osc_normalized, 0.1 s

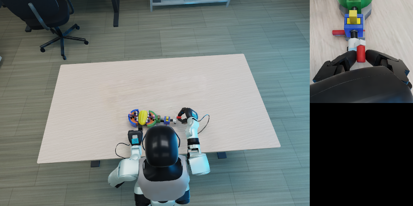R 333 -129 66, 10 64 -76, 99 -16 0, 13, tips -10 72 124, -9 92 122, -47 42 56. L 261 120 51, 62 -16 -77, 74 -19 64, 0, tips 8 77 122, 8 84 125, 46 40 54. Camera -112 27 1105, 47 -1 -88, -5 -100 -2

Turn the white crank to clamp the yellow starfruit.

[0.014, -0.006, -0.011, -0.001, 0.002, -0.014, 1.00, 0.000, 0.000, 0.000, 0.000, 0.000, 0.000, 0.000, 0.000, 0.000, 0.000, 0.000, 0.000, 0.000, 0.000, 0.000, 1.00, 0.000, 0.000, 0.000, 0.000, 0.000, 0.000, 0.000, 0.000, 0.000]
